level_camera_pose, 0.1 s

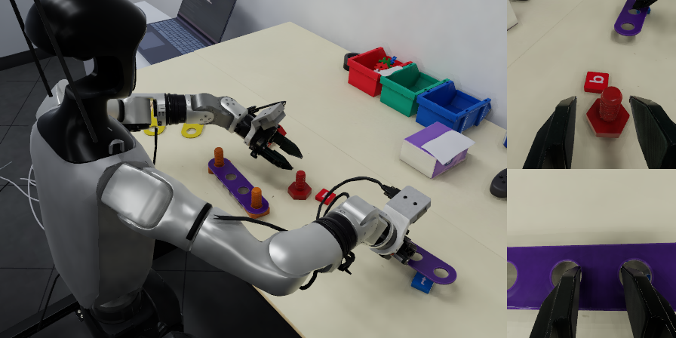R 266 664 605, 56 72 41, 61 -2 -79, 31. L 81 635 817, 80 39 -45, -49 0 -87, 41. Camera 708, 0 63 78, 100 0 0
R567666401556572541561498421031 L520659454580539455451500413041

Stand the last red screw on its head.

R564661410558573536557495418000 L516657461586535464462497407042
